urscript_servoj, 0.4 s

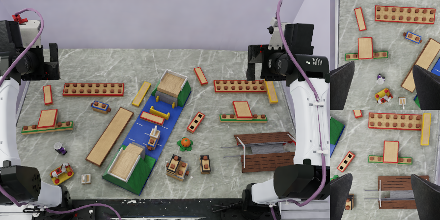R joints -5 82 97 -63 -5 -5, 348 -324 319, 70 2 -71, 3 -100 0, 87. L joints 7 82 98 -65 4 5, 347 347 322, 70 2 -71, 3 -100 0, 87. Camera -189 9 974, 52 -4 -85, -2 -100 3
servoj([-0.0924, 1.4265, 1.6948, -1.0935, -0.0803, -0.0794]) # right
rq_move(0) # right
servoj([0.1202, 1.4293, 1.7179, -1.1286, 0.0747, 0.0794]) # left
rq_move(0) # left

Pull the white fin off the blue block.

servoj([-0.0924, 1.4239, 1.6948, -1.0912, -0.0803, -0.0794]) # right
servoj([0.0004, 1.4322, 1.6687, -1.1872, 0.0592, -0.0068]) # left
rq_move(87) # left
